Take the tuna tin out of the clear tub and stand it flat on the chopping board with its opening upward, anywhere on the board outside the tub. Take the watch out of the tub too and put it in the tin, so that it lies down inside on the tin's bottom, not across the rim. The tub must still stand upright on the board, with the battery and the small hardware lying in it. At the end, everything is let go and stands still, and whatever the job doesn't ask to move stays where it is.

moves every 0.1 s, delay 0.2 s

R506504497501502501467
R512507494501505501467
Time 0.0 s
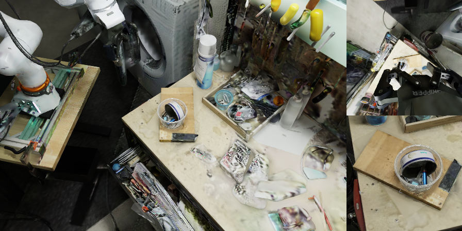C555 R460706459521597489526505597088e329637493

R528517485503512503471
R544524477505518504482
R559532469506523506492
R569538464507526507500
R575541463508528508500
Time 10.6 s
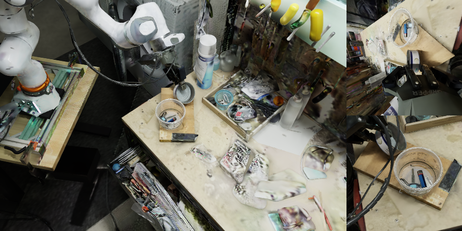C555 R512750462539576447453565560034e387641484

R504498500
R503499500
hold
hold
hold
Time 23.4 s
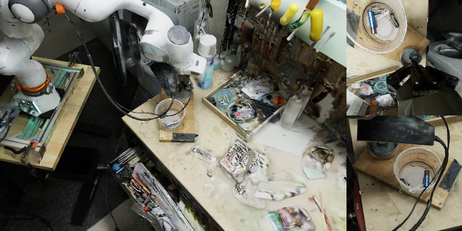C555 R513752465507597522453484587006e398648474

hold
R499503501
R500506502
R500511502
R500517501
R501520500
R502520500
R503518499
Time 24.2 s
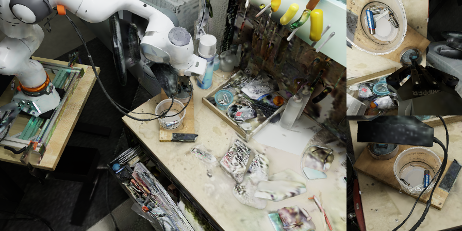C555 R513754466506597522453483586006e399648474

R503516499
R502514499
R502512500
R501512500
R501512500
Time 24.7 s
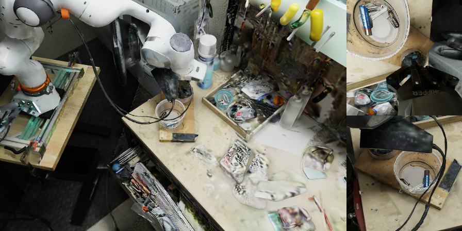C555 R513760466505597522453483587006e401650473

R501509500
R501507500
R502504500500500497514
R502503500500500497509
R501503500500500497508
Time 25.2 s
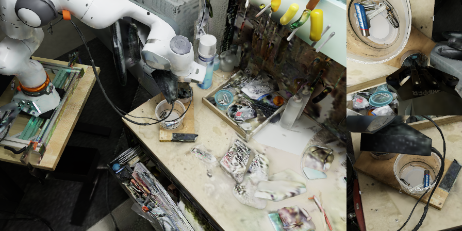C555 R513762466505597522454483587006e402651473

R501503500
R500502501
hold
hold
R498500502
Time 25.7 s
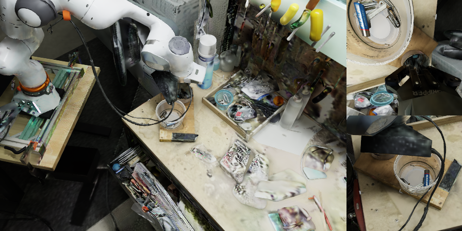C555 R514763465506598521454484587015e402651473

R498500502
R498500502
R498500502
R498500501
hold
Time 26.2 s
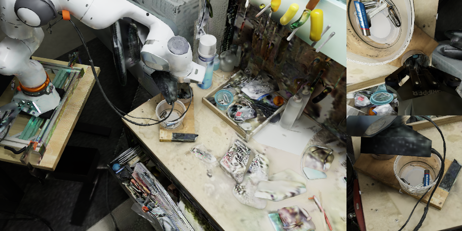C555 R514763465507597521453485587015e401650473

hold
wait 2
R499493500
R499486500
R499477500
R499469500
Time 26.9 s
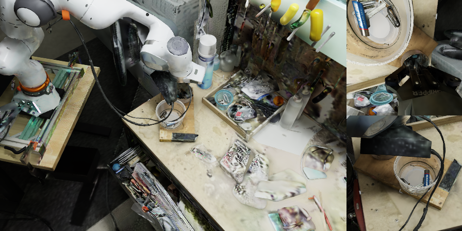C555 R513763466508597522453484587015e401650473

R500456499500500501540
R500447499500500501540
R498438495500500501540
R496433491500501501540
R495443489499502501540
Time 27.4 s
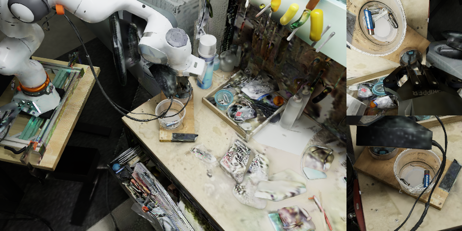C555 R512752466507597522452484586033e397647474

R496455490499502501540
R499473493499502501530
R501486495499502502520
R503493496499502502510
R504495496
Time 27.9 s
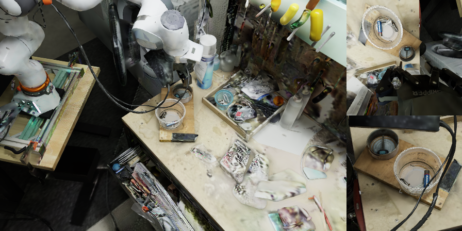C555 R510736464508597522451484586083e390643476

R504495496
R504495496
R505495495
R505497495
R504500495
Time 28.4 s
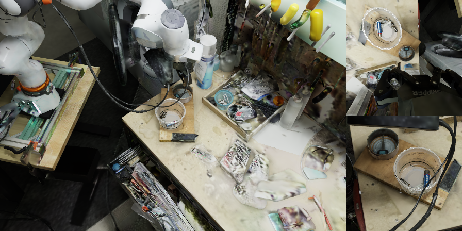C555 R509735464508597523452484586088e390643476

R503503497
R502503499
R501502500
hold
hold
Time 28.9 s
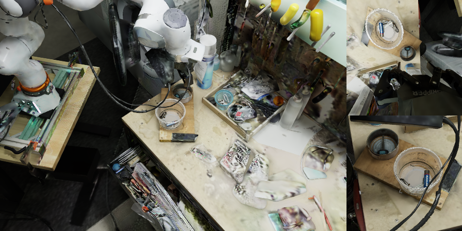C555 R511734463507597522453484587088e391644475

hold
hold
hold
hold
hold
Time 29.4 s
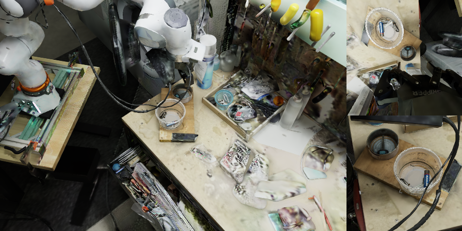C555 R511734463507597521453484587088e392644475

hold
hold
hold
hold
hold
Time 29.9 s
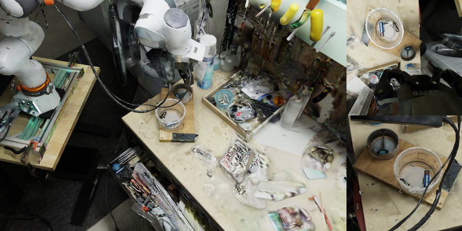C555 R511734463507597521453484587088e392644475

hold
hold
hold
hold
hold
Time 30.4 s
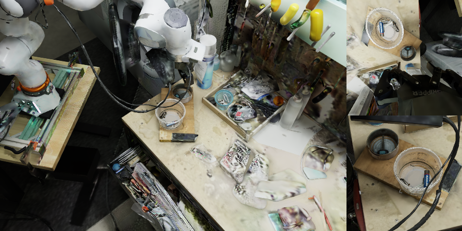C555 R511734463507597521453484587088e392644475

done
